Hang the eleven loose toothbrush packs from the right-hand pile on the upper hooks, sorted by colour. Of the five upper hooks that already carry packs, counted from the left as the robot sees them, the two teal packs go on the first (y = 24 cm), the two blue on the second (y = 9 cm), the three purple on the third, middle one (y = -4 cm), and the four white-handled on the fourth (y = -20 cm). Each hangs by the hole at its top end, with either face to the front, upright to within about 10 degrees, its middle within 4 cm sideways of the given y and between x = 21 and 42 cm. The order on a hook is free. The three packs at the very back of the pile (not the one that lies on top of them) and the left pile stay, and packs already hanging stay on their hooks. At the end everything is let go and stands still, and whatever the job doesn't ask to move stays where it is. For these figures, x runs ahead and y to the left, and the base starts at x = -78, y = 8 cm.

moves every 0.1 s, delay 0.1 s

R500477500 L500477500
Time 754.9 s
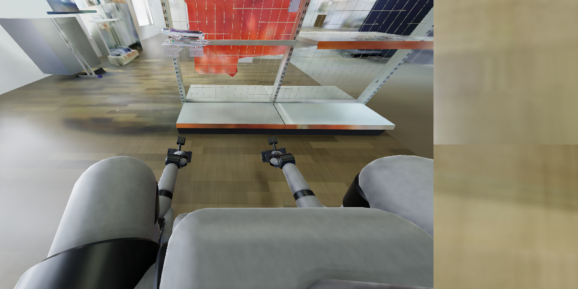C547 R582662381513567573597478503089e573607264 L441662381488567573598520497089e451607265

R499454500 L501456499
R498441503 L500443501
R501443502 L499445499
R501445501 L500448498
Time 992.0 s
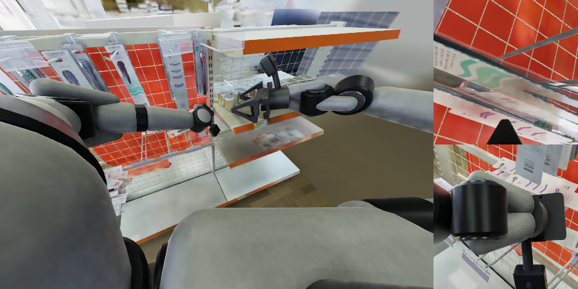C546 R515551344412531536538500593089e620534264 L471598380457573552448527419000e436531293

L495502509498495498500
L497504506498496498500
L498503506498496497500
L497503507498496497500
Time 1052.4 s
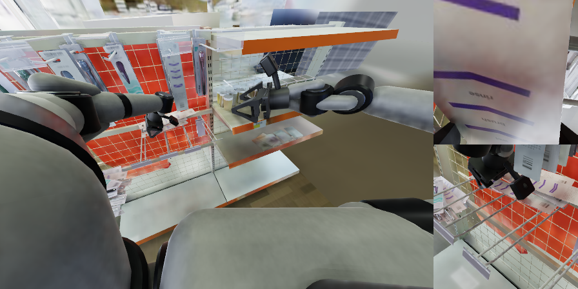C546 R515552344412531535538501593089e619534264 L418608371455589493539512409049e437529294

L503500489
L501500492
L500500493
L500500493
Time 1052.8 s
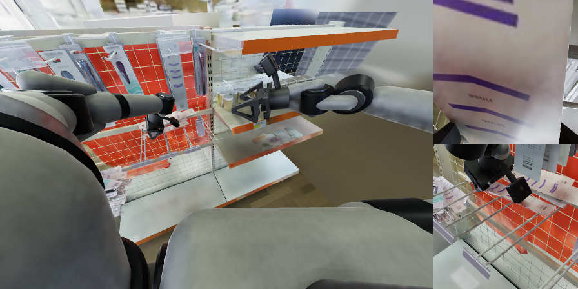C546 R515552344412531535538501593089e619534264 L420608368456589493539512409049e435528293

L501500492
L501499492
L501499492
L501500494
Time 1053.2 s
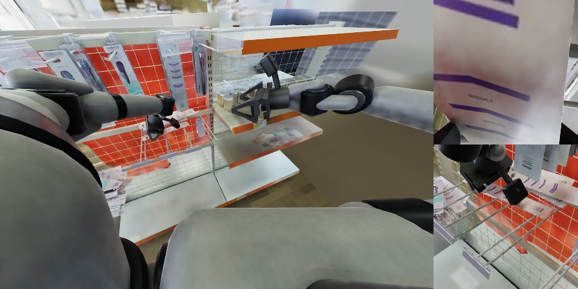C546 R515552344412531535538501593089e619534264 L421608365456589493539512409049e434527291

L499500497
L499500498
L498500498
L499500498
L499501498
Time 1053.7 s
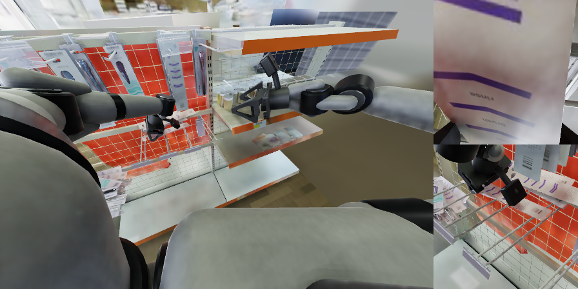C546 R515552344412531535538501593089e619534264 L421608364455589493539512409049e434527291

hold
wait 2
L502500495
L504499490501501501500
L506498485502503502500
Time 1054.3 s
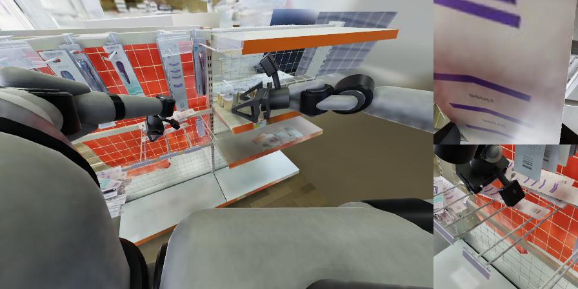C546 R515552344412531535538501593089e619534264 L421608363455589493539512409049e433526290

L507498483504503502500
L503498489503502501500
L502498490503502501500
L503498489504502502500
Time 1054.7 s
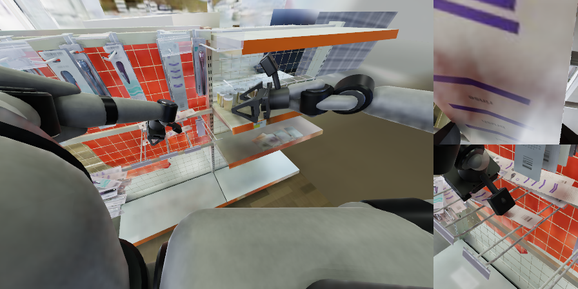C546 R515552344412531535538501593089e619534264 L424607357453588499535517408049e430524286

L505499488503503502500
L503500494
L501499496502501501500
L501499495503501502500
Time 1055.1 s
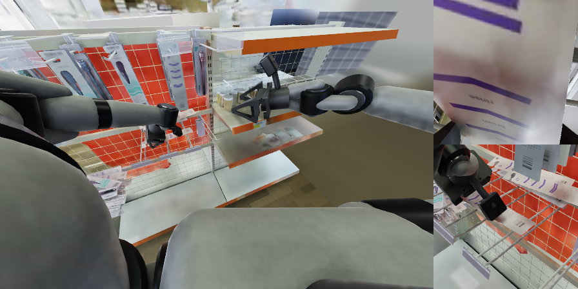C546 R515552344412531535538501593089e619534264 L426606354451587503531521407049e428523283

L503500493503502502500
L502500494503502501500
L502500495
L501500495501501501500
